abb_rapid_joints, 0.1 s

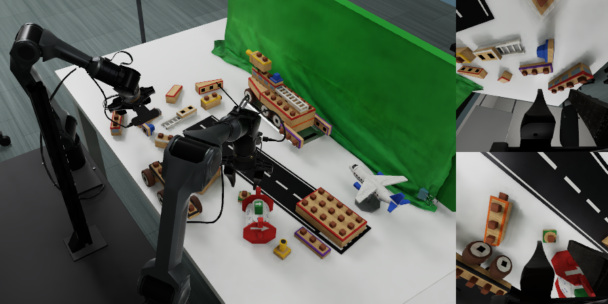R joints 30 114 -85 2 63 -17, 344 -96 60, 3 3 -100, 71 -71 0, 51. L joints -26 78 -37 41 64 47, 225 336 92, 22 56 -80, -98 12 -18, 52. Camera -192 -832 994, 41 62 -67, 84 -55 0
T_ROB_R: MoveAbsJ [30.0,114.3,-85.5,1.5,63.4,-16.8], vmax, fine, tool0;
T_ROB_R: g_MoveTo 51.3;
T_ROB_L: MoveAbsJ [-26.2,78.1,-37.1,40.8,63.6,46.9], vmax, fine, tool0;
T_ROB_L: g_MoveTo 52.4;

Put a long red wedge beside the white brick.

T_ROB_R: MoveAbsJ [30.1,113.9,-85.6,1.2,63.7,-16.4], vmax, fine, tool0;
T_ROB_R: g_MoveTo 51.6;
T_ROB_L: MoveAbsJ [-16.2,89.6,-54.0,28.3,62.6,41.4], vmax, fine, tool0;
T_ROB_L: g_MoveTo 53.4;
